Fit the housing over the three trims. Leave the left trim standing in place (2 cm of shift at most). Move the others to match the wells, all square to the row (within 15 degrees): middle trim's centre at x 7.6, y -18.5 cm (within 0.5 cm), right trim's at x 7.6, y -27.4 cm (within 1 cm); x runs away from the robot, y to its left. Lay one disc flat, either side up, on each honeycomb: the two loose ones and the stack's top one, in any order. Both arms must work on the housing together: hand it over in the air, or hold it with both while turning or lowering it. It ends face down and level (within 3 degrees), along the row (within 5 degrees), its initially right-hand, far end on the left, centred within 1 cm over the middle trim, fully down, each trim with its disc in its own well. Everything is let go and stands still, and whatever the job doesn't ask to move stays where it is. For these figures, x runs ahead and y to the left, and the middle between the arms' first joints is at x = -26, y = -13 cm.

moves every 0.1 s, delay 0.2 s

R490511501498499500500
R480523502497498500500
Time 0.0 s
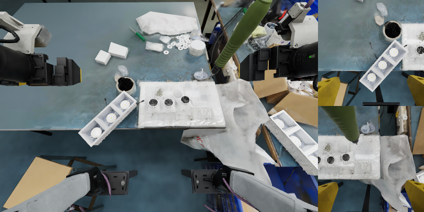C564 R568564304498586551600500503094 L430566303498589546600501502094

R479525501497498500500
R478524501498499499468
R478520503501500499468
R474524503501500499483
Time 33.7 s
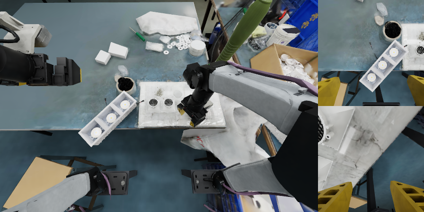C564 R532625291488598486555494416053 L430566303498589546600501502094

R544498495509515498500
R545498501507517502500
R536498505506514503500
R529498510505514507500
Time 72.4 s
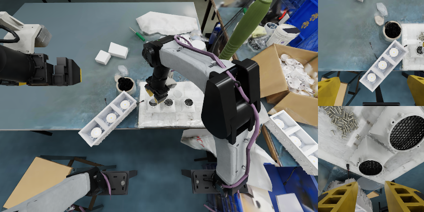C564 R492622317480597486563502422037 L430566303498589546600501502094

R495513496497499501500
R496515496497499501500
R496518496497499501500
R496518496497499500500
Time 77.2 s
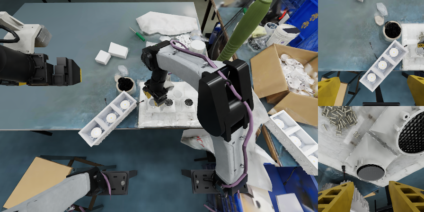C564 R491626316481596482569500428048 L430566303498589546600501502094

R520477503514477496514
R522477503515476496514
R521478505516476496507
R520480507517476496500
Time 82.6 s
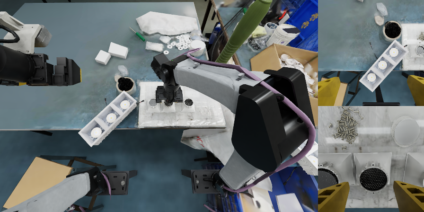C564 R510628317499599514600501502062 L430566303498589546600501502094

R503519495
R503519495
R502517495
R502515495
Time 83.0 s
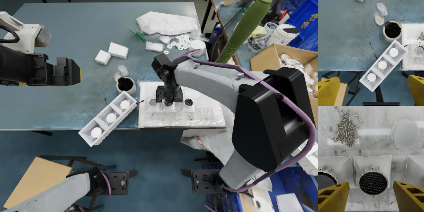C564 R511629318498599515600502501062 L430566303498589546600501502094

R502515495497500499500
R503515494497500498500
R503515494497500498500
R503515494496500498500
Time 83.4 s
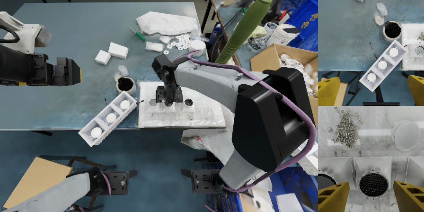C564 R510629318498599516600502501062 L430566303498589546600501502094

R503514494497500498500
R503514494496500498500
R503514494496500498500
R503514493496500498500
R503514494496500498500
R503514494496500498500
R503514494496500498500
R503514494496500498500
R503514493496500498500
R503514494497500498500
R502513494497500499500
R501511496
R501510497
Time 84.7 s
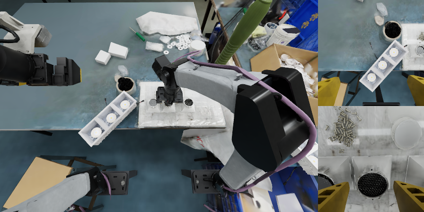C564 R511630317498599515600502501062 L430566303498589546600501502094

R501509498
R501509497
R501509497
R501509497
R501509497
R501509497
R501509497
R500509498
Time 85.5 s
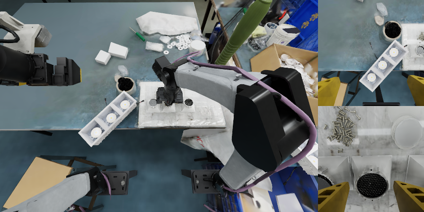C564 R511631317498599515600502501062 L430566303498589546600501502094

R500508499
R499505500
R499503500
R499502500
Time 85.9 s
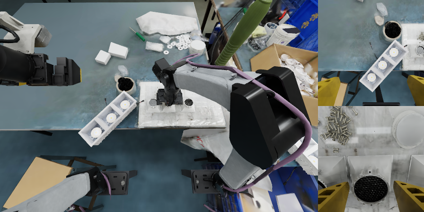C564 R511633317499599514600501501062 L430566303498589546600501502094

hold
hold
R500502499
R500502499
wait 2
R500501499499500500479
R500501499499500500479
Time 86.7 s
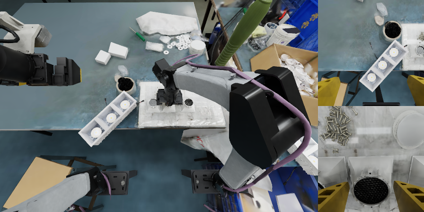C564 R511634317499599514600501501062 L430566303498589546600501502094

R500501499499500500487
R500500499499500500487
R500500499499500500487
R500492499
R500484499
R505479500
R510475501501501501490
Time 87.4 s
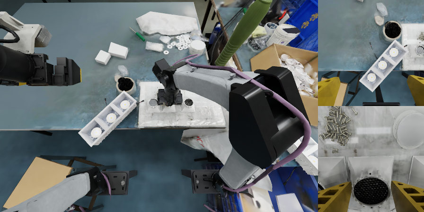C564 R511634317499599513600501501054 L430566303498589546600501502094

R509481502
R505485502
R501488501503499502490
R499490500503499502490
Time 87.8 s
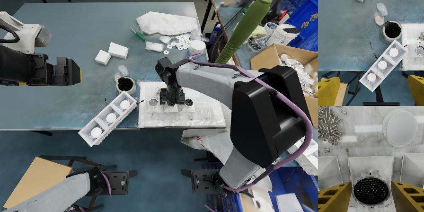C564 R515632317501599511600500499054 L430566303498589546600501502094

R499492500503499502490
R498493501503499502490
R498492502503499502490
R498492502503499502490
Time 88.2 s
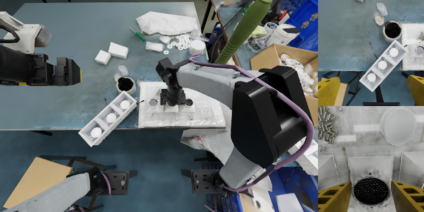C564 R515633316501599510600499499054 L430566303498589546600501502094

R498492502503499502490
R499492501503499502490
R499492501
R499492500
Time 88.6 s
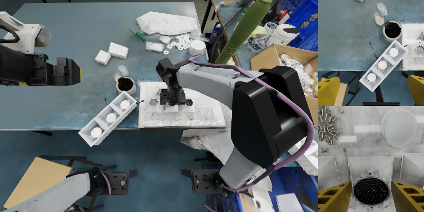C564 R515633316501599511600500499054 L430566303498589546600501502094

R499491500
R499491500
R499491500
R499491500
R499491500
R499491500
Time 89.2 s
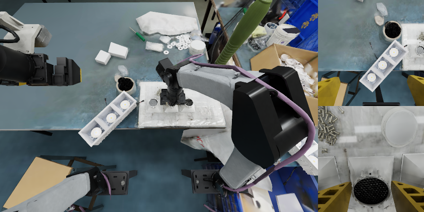C564 R515634316500599512600500499054 L430566303498589546600501502094

R499492501
R499493502
R499496501
R499498501
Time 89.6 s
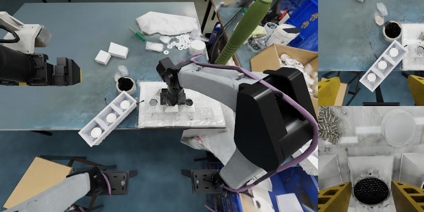C564 R515632316499599513600501500054 L430566303498589546600501502094

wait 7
R499498501
R499498501
R499498501
R499498502
R499498502
R499498502
R499501502
R499503502
R499506502
R499508501
R499508501
R500508500
R501508499
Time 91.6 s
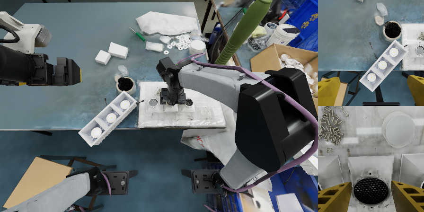C564 R514632317499599514600502500054 L430566303498589546600501502094

R501508498
R501507498
R500506499
R500505499
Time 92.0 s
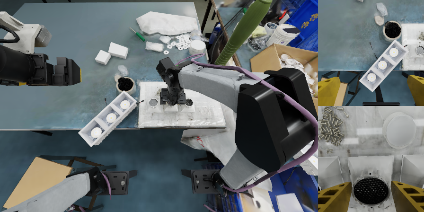C564 R514632317498599514600502500054 L430566303498589546600501502094

R500505499
R501505499
R501506499
R501506498
R500505498
R501505498
R500505499
R500505499
R500505499
R500505499
R500505499
R500505499
R501504499
R501504499
R501504499
R500503499
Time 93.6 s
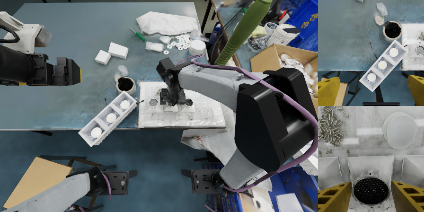C564 R514633317498599514600502500054 L430566303498589546600501502094

R500503499
R501503499
R501503499
R501503499
R500503499499500499514
R501503498499500499512
R501502499499500499509
hold
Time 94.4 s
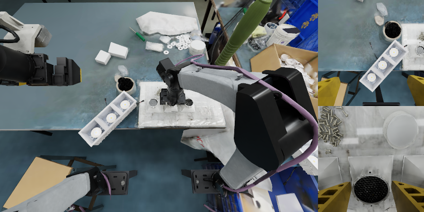C564 R514633317499599514600502500061 L430566303498589546600501502094

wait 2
R500486499
R501470499
R507459508500505500488
R513452517502510500488
R523464525503515500494
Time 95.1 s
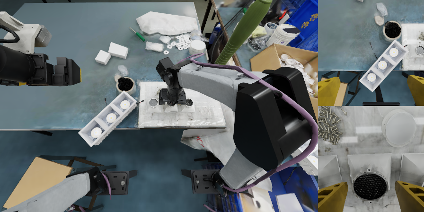C564 R515631317500599512600500500063 L430566303498589546600501502094

R530479529503519499500
R527492521501516498500
R526502523501516497500
R525507527501516498500
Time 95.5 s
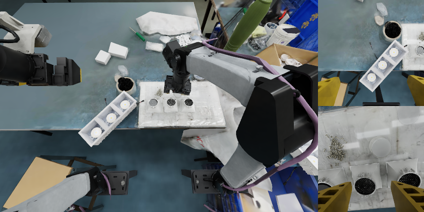C564 R520622325499599516599503486054 L430566303498589546600501502094

R525506531503516498500
R527506535504517498500
R527505536505517498500
R524504536506516498500
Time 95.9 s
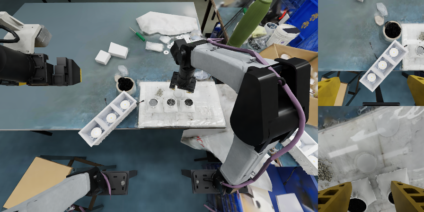C564 R527626332504599513596500471054 L430566303498589546600501502094

R517501528505512498500
R514502523505510498500
R512503520504508499500
R511504520504508499500
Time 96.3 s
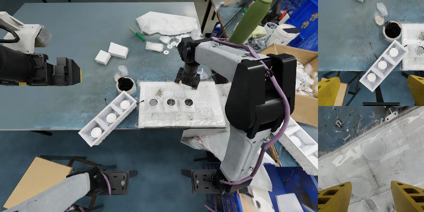C564 R534630340507599514591500458054 L430566303498589546600501502094

R511503519504508499500
R510501517504506498500
R506500513504504498500
R504501511504503498500
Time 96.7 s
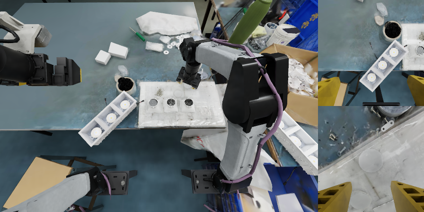C564 R536633344508599514588500453054 L430566303498589546600501502094

R504501509504503499500
R504503508503502499500
R504506506502502498500
R504507504501502498500
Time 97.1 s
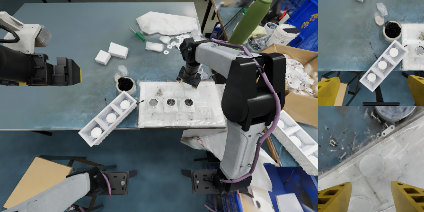C564 R537633346508598516587501452054 L430566303498589546600501502094

R505506502
R505503502
R505502501
R505502501
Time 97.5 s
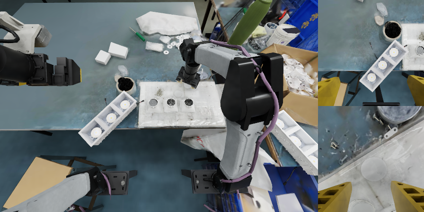C564 R537635346508598517587501451054 L430566303498589546600501502094

R505501501
R505501501
R505502501
R505502501
R505501501
R505501501
R505501501
R505501501
R505502501
R504501501
R504502500
R503502500
R503502500
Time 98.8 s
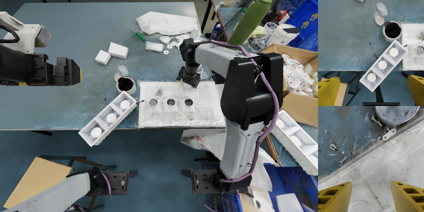C564 R537635347509598517587501451054 L430566303498589546600501502094

R502501500
R502501500
R502501500
R502501500
R502501500
R502501500
R502501500
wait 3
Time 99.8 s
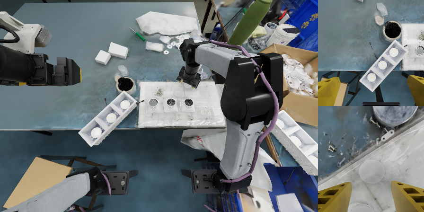C564 R538635347510598517587500450054 L430566303498589546600501502094

hold
R500504502500506500500
R501507504500510500500
R502508505501512500500
R502504507502512501500
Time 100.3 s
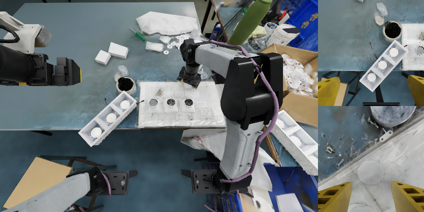C564 R538636347510598516585500448054 L430566303498589546600501502094

R501499510503511501500
R501500509503509501500
R501502508502506500500
R501505505501504500500
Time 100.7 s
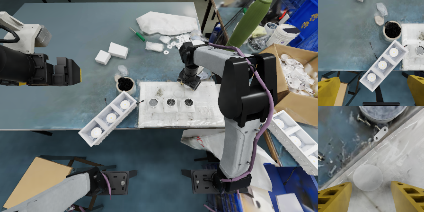C564 R539639347512598515579500439054 L430566303498589546600501502094

R501505505
R500505505
R500505505
R500505505
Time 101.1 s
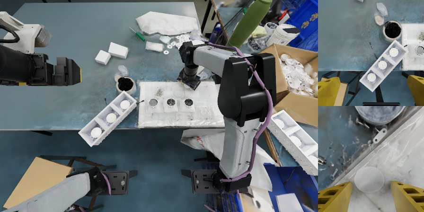C564 R539639347512598515577501436054 L430566303498589546600501502094

R501505504
R501505504
R500505503
R500505503
R501505504
R500504504
R501505504
R500505504
R501504505
R502504506
R502504507
R503504507
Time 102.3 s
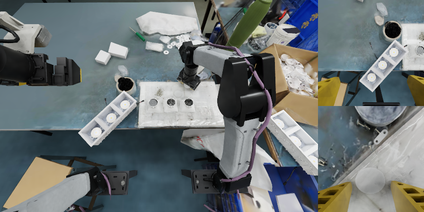C564 R539639348512598516577501436054 L430566303498589546600501502094

R503504505
R502504503
R502504502
R502504502
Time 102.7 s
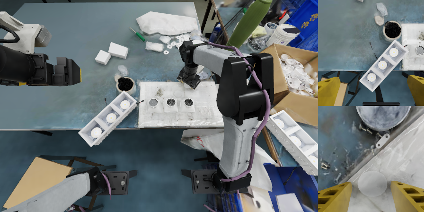C564 R539639349512598516576501435054 L430566303498589546600501502094

R502504503
R502504502
R502504502
R502504501
R502504501
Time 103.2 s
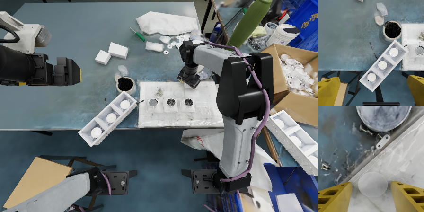C564 R539639350512598516576501435054 L430566303498589546600501502094

R501504501
R502504501499500500479
R502504501499500500479
R501504501499499500488
R500504500
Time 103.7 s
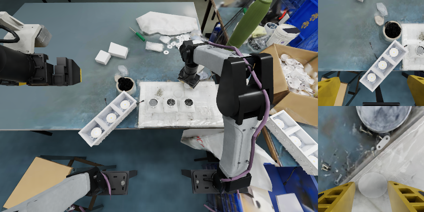C564 R539639350512598516576501435041 L430566303498589546600501502094

R500504500
R500504500
R500504500499499500506
R500504500
R500504500
R500504500
R500504500
R500504500
R500504499
R500504499
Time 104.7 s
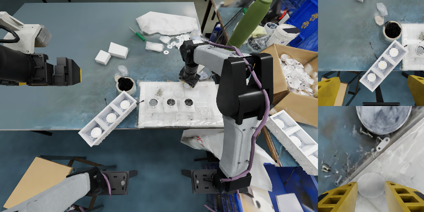C564 R539639350512598517576501435037 L430566303498589546600501502094

R500499499
R500495499
R500488499
R500482498
R496466496500498500500
R491450493501497500500
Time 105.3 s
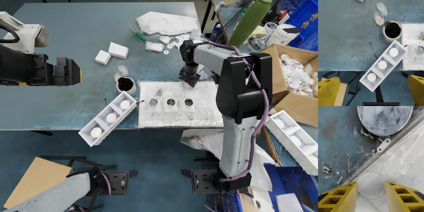C564 R540639351513598516576501436037 L430566303498589546600501502094

R482448484502492501500
R476450474503488501500
R469451465503484501500
R474456472504487502500
